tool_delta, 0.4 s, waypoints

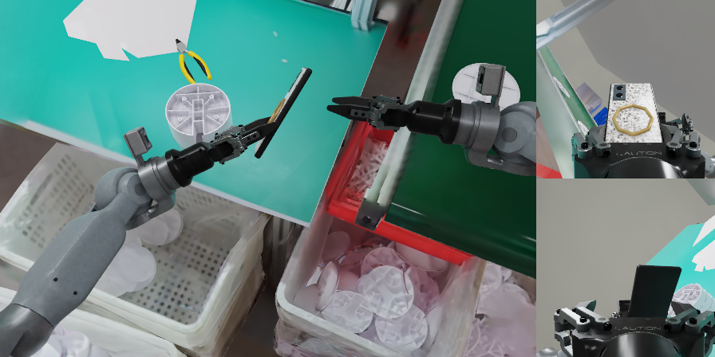R 96 601 452, -97 6 23, 21 71 68, 101. L 10 662 459, 90 -29 33, 1 -74 -68, 76. Camera 865, 0 88 47, 100 0 0

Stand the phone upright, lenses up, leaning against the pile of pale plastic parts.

R500502513504502503500 L507513499493505496479
